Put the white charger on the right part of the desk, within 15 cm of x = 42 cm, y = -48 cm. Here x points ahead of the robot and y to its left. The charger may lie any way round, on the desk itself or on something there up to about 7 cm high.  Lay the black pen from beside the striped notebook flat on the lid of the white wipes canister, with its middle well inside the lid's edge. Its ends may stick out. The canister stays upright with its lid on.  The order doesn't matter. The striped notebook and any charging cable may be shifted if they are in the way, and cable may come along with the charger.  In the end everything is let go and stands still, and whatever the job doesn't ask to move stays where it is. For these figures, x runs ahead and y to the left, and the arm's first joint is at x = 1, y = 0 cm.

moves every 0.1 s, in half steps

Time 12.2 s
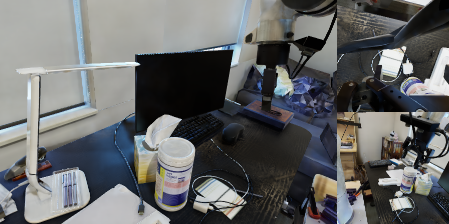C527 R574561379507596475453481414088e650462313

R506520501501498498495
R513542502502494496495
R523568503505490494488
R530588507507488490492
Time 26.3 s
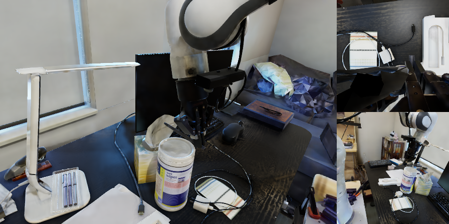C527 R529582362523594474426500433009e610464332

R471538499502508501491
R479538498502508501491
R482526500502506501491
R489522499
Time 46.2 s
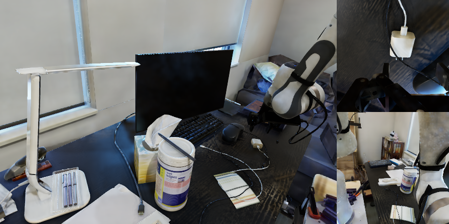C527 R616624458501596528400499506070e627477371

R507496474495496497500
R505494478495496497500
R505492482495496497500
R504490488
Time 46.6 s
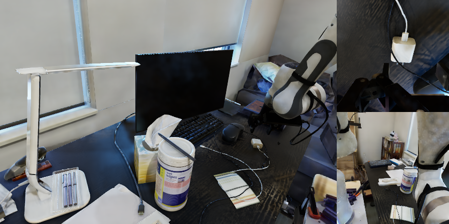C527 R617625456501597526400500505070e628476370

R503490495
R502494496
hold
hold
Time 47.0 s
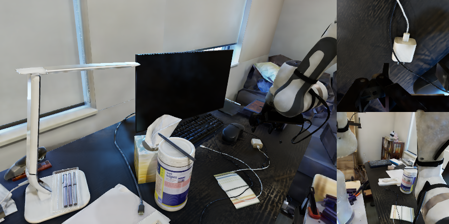C527 R617623455501597525400500504070e628475369

R499504502
R498504504
R500504504
R500504504
R500504504
R500504504
R498504504
R498504504
R498504504
R498504504
R498504504
R500502504
R499502506
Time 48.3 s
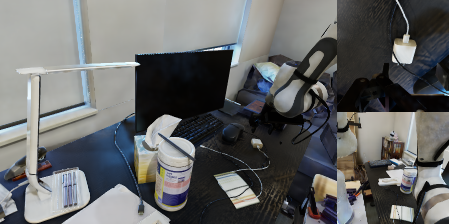C527 R617624454501597525400500504070e628475369

R499500506
R498500504
hold
hold
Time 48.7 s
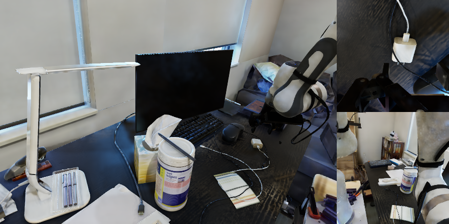C527 R617624455501597525400500504070e628475369

done
